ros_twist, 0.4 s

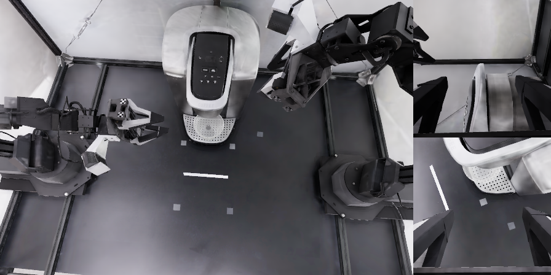R 118 -119 394, 19 52 -83, 94 -34 0, 60. L 56 102 292, 3 -100 -1, 1 1 -100, 59. Camera -160 -18 786, 36 3 -93, 7 -100 0

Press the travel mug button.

finished: true
